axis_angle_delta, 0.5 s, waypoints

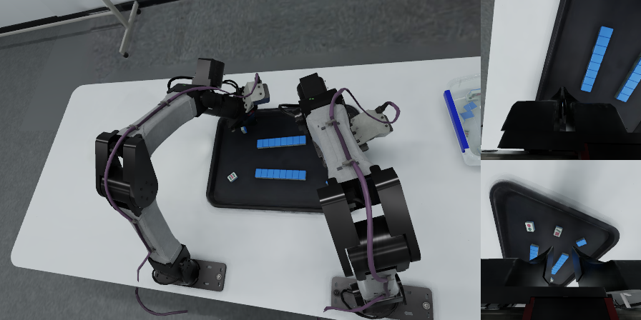R 311 -125 69, 16 -19 -97, -92 -37 -8, 39. L 421 93 47, 22 -57 -79, -95 -31 -5, 0. Camera -12 -196 837, 35 35 -87, 13 -94 -32

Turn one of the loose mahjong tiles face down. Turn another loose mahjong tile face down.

right position: 3.0 -0.9 -1.5; rotation: 0.80 0.11 -0.59 29.0; gripper: 3.8
left position: -2.5 5.5 0.1; rotation: 0.43 0.90 0.01 3.1
